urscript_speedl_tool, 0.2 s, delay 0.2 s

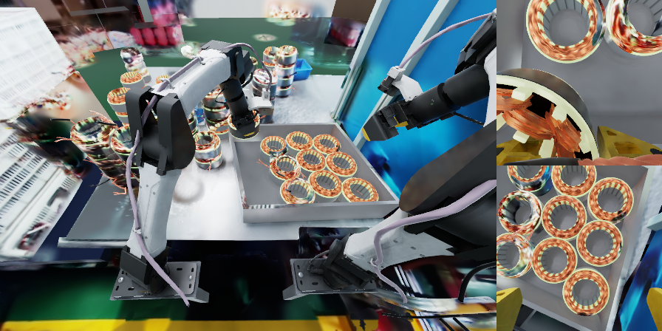R 337 283 359, -22 88 42, 90 1 44, 94. L 5 391 485, 32 95 6, 17 1 -98, 27. Camera 567, 1 77 64, 100 -1 0

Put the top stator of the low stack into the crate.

speedl(in_tool([0.000, 0.000, 0.000, 0.00, 0.00, 0.00]), a=5) # right
rq_move(0) # right
speedl(in_tool([-0.027, 0.001, 0.101, -0.01, -0.30, 0.00]), a=5) # left
rq_move(255) # left
